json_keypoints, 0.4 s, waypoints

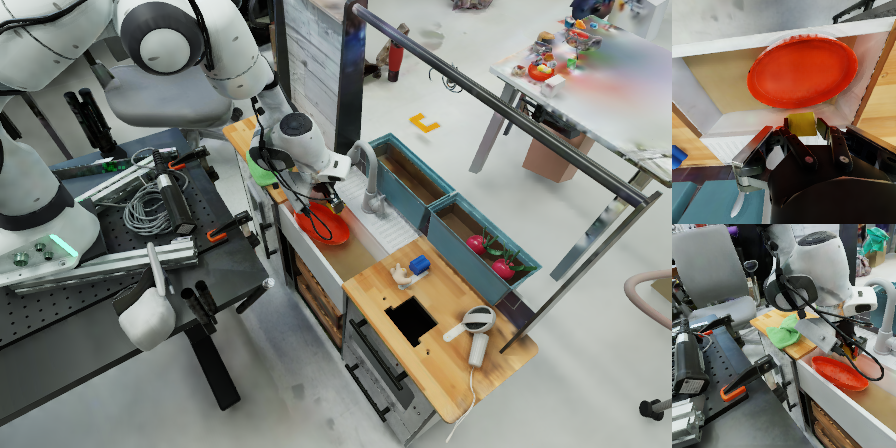R 622 -70 15, 28 0 -96, 2 100 1, 50. Camera 245 -728 927, 30 52 -80, 87 -50 1
{"arm": {"points": [587.4, -70.8, 130.1, 620.8, -105.4, 14.8, 622.2, -35.5, 15.3]}}

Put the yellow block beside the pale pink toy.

{"arm": {"points": [577.1, -70.4, 138.7, 607.9, -82.9, 22.4, 608.0, -53.1, 23.1]}}
